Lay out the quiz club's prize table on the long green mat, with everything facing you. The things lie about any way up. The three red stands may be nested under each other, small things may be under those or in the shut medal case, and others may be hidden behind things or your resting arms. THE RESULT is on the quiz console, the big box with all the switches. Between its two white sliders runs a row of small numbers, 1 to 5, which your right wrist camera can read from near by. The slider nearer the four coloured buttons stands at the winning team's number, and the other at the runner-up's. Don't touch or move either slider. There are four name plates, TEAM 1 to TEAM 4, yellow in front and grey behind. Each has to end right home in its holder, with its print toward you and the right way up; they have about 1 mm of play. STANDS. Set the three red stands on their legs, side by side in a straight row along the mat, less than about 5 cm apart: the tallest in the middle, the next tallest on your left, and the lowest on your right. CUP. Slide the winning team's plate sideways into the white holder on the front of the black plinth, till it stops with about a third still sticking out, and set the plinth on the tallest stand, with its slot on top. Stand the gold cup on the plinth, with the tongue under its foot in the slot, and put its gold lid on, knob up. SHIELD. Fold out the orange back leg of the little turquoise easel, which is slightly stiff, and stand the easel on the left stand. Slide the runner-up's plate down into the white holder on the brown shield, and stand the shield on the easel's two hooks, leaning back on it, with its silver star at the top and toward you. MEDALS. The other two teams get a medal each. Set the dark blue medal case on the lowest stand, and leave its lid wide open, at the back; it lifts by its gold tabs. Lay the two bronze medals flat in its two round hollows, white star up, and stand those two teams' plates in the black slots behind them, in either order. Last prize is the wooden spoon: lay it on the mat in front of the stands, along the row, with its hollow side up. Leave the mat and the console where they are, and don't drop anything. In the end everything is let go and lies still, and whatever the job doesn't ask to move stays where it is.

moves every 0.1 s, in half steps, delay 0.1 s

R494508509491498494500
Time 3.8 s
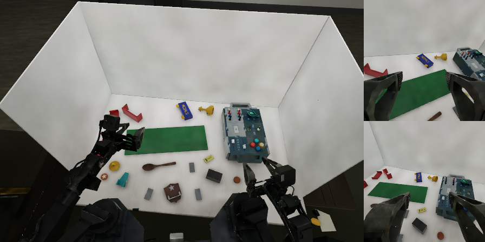C555 R565663325473527593596505527066 L457669363537541584407514534067

R490516520480494490500
R485526529469492483500
R480526533464488480500
R480522530466488478500
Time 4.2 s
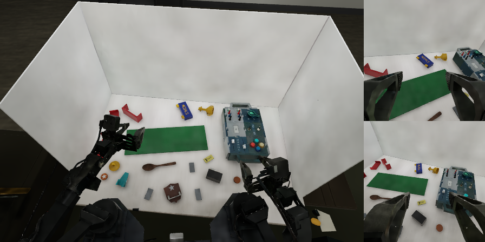C555 R563668329473541587596503528066 L457669363537541584407514534067

R480522530466488478500
R479522529467488477500
R478522527467488477500
R478522524470488478500
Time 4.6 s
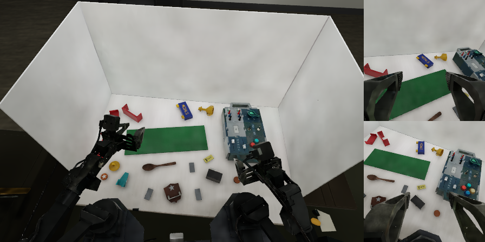C555 R560674334475563573594497535066 L457668363537540584407514534067

R477524523469486476500
R479524521469486476500
R479524521470488478500
R479524519473490478500
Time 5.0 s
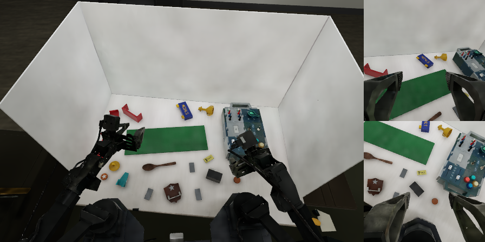C555 R556681337481581556590491543066 L457668363537540584407514534067

R481518515478488481500
R483510513483490485500
R490500510491494492500
R490496507495494494500
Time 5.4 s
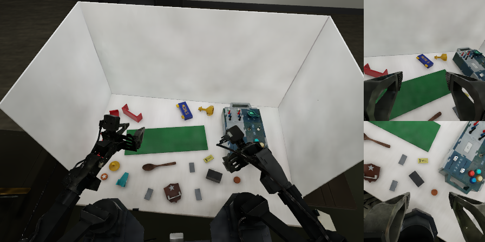C555 R554687339489590542586488549066 L457668363537540584407514534067

R490496507495494494500
R488498507494494492500
R489498509494494492500
R489498509494494492500
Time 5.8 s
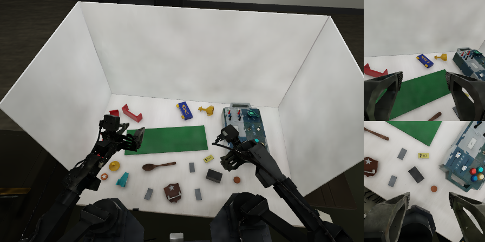C555 R553689340493593535584487552066 L457668363537540584407514534067

R490496507495494494500
R492490506
R495486506
R494484505505498504500
